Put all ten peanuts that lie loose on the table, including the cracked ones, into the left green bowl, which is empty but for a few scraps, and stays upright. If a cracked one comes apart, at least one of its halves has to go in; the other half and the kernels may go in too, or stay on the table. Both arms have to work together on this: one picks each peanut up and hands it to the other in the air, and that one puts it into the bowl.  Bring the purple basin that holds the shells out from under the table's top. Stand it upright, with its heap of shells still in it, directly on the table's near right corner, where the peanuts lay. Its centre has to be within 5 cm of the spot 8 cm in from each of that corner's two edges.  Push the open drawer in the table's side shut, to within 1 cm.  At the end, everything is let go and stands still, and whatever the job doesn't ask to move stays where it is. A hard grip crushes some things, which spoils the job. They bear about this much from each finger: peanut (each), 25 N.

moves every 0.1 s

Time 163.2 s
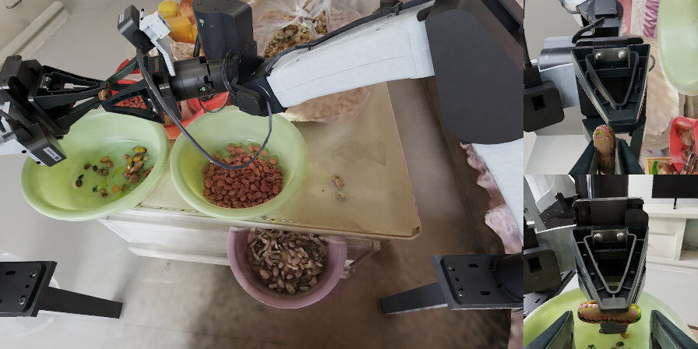C558 R442562325403504474474504597047 L443561325597500526500600500013

R500495500 L500503501
R506495501 L500503501
R512495503 L500503501
R523495505502500501495 L501508503494499502500
R532491509503499501495 L502514505490497503500
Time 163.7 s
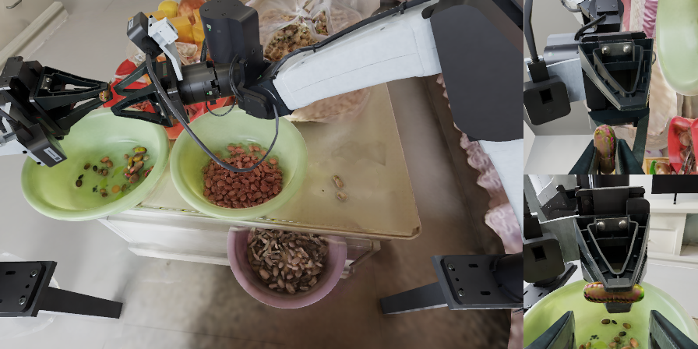C558 R446564325403506475475506597045 L443562325597501526499600498013

R540489509507496496494 L503522507484495505500
R544488506511493491494 L504526509481493507500
R545492499514490486494 L502530509479492510500
R546501493514488481494 L501532508479491511500
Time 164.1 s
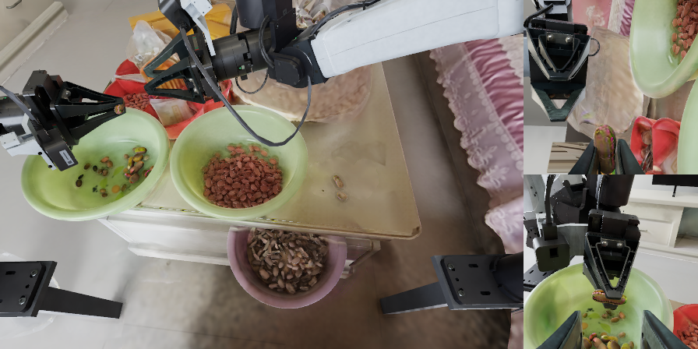C558 R458558330405515473473497596036 L445570326595513529493598479013

R548514488512487478494 L499533505479491513500
R550523486511487475494 L498535501479492514500
R537520488507490481500 L497524501485494511500
R539516486507490482500 L495523498486494511500
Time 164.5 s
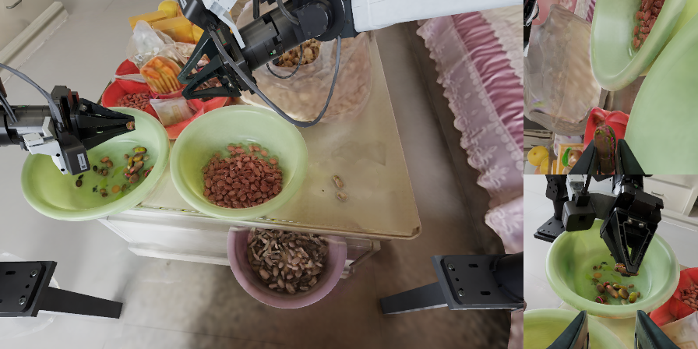C558 R471562328413537468463493593030 L444580326590531531483590460013

R542512485508489482500 L495524495486495512500
R536507488507491486500 L496519495489496510500
R540505490508492486500 L495519493488497511500
R544507488509492484500 L493520490488496512500
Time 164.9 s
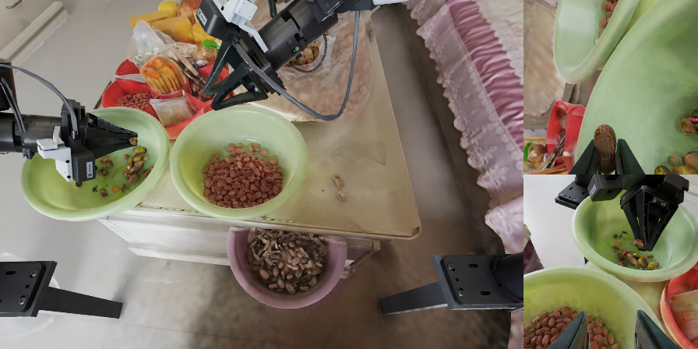C558 R481564325422552465455492589030 L443587324585545529475581447013

R539507489508493485500 L494516491490497510500
R542508488508492485500 L492517489489497511500
R545509487509492484500 L490518487488498513500
R542509488507493485500 L492515488490498512500
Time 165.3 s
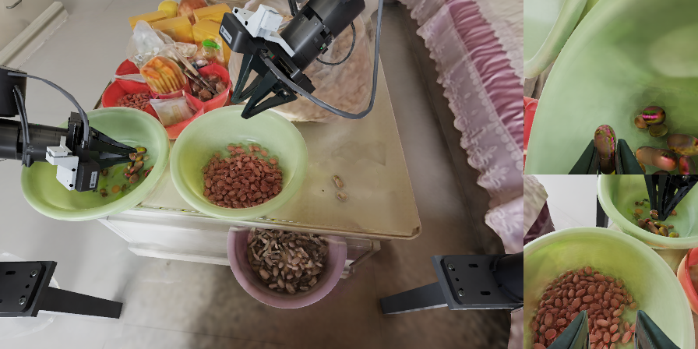C558 R491566322431563466449490585030 L441593320579556526469572439013

R545512486507493484500 L490514485490499512500
R548517484507492482500 L488516482489499513500
R548520483505493482500 L488514483490499512500
R549521483506493482500 L492508489493500509500
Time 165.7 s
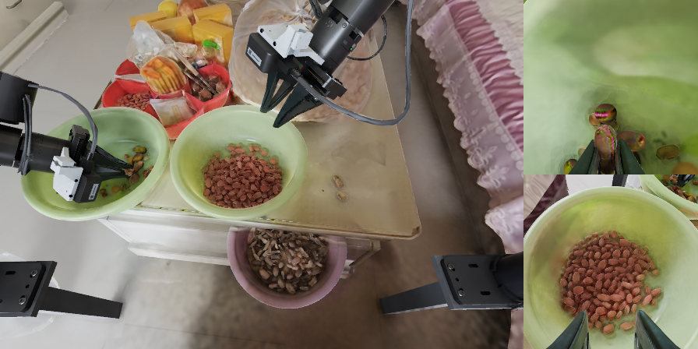C558 R504568319444577469441489580030 L438599314570569519460559430013

R550522483506493482500 L495502495496500505500
R548521484506493483500 L498497499
R547522485506493483500 L500496501500500500521
R547524484506493482500 L501495501501500500521
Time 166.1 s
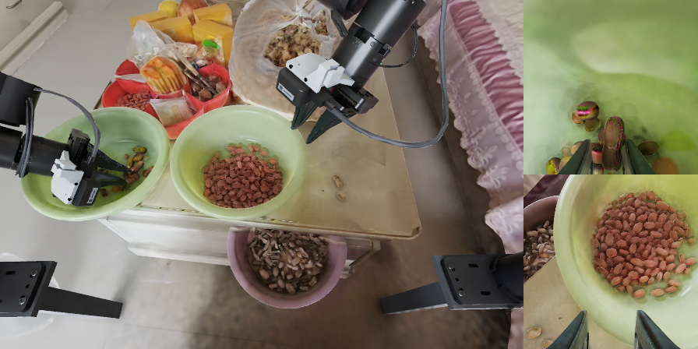C558 R516573315457586474435491576030 L436601313567572517458556428027

R547526484506493482500 L502494502501500499513
R545529484506493482500 L503491505503500497508
R542532484506493483500 L505489509504500494508
R541534484506493483500 L506488511505500492500
